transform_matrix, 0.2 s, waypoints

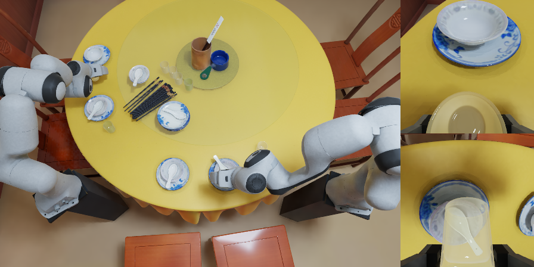R 46 -118 153, 33 22 -92, -10 97 20, 45. L 655 643 40, 50 10 -86, 20 -98 0, 50. Camera -225 -5 1264, 39 2 -92, 1 -100 -1
right matrix: -0.939 -0.102 0.330 0.046 -0.028 0.975 0.222 -0.118 -0.344 0.199 -0.918 0.153; gripper: 0.045
left matrix: 0.845 0.197 0.497 0.655 0.171 -0.980 0.096 0.643 0.506 0.004 -0.862 0.040; gripper: 0.050

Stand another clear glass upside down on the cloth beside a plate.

right matrix: -0.879 -0.144 0.455 0.041 -0.054 0.977 0.206 -0.077 -0.475 0.156 -0.866 0.125; gripper: 0.039
left matrix: 0.851 0.197 0.487 0.654 0.171 -0.980 0.097 0.643 0.496 0.001 -0.868 0.040; gripper: 0.041
